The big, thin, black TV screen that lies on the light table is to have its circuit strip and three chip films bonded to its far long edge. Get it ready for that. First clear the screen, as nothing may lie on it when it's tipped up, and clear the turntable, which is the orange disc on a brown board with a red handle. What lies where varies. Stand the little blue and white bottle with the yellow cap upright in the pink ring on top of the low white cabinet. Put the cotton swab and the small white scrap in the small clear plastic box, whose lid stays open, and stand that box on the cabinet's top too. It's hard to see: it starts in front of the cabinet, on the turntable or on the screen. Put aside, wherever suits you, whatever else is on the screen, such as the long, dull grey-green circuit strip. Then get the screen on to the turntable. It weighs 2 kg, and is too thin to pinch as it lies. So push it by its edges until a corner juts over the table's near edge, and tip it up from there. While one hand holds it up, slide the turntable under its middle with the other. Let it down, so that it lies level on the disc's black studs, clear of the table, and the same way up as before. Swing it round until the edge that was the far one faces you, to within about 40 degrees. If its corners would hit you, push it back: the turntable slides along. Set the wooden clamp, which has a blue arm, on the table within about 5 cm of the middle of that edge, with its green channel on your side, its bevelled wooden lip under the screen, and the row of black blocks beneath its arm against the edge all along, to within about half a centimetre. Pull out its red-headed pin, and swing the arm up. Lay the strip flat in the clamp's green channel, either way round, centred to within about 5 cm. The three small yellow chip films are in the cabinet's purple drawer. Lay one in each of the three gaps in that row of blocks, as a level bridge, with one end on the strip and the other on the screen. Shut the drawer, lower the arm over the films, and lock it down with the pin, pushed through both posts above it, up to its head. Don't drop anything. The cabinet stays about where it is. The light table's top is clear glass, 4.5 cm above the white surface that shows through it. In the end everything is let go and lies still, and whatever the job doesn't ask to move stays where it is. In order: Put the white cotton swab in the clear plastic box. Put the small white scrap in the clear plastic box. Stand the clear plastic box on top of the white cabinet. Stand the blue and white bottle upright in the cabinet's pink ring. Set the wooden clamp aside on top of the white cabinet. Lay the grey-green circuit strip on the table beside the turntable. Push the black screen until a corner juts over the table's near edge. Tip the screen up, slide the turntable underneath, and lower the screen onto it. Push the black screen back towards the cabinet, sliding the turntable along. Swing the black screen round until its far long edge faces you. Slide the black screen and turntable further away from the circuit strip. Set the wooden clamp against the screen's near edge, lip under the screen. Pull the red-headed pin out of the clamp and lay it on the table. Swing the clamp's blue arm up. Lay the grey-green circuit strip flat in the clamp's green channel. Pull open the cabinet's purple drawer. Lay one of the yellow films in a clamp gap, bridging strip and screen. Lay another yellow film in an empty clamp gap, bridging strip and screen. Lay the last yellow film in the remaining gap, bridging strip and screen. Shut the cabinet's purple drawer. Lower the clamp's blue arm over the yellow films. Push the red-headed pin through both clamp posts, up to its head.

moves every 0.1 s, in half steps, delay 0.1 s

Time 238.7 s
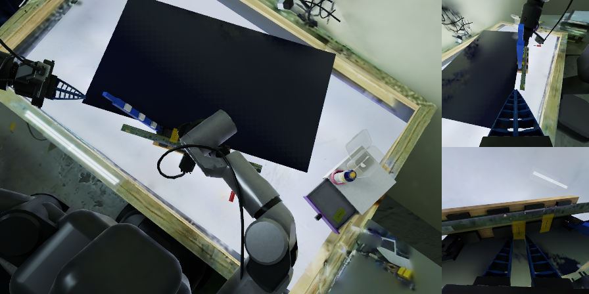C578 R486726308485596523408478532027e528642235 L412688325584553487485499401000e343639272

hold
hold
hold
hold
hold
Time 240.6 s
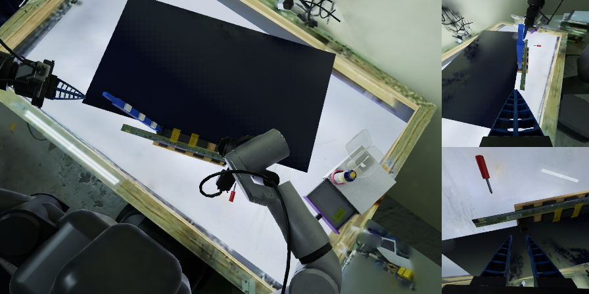C578 R518712292493597521410484541029e545635215 L412688325584553487485499401000e343639272

R603508444497510494500
R604510443497510494500
R603510441496510496500
R603510441497510497500
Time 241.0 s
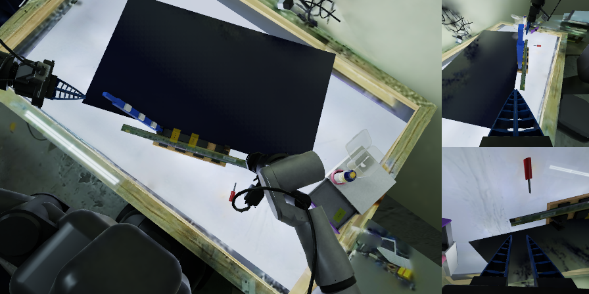C578 R539714281498598519413488547029e552636202 L412688325584553487485499401000e343639272

R604510443499512496500
R604510443497512494500
R603508444496510496500
R604508443497512497500
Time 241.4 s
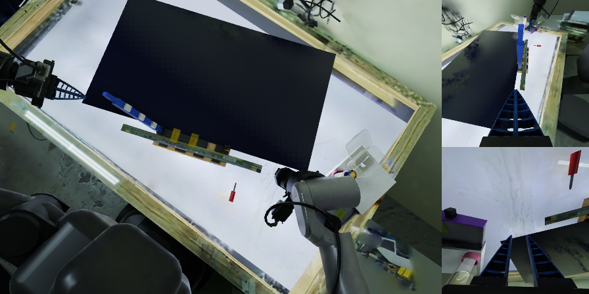C578 R559716269502598518415492553029e556637191 L412688325584553487485499401000e343639272

R604510443499512496500
R603510441497512494500e504500470
R602510443496512496500e503502477
R604506446499512496500
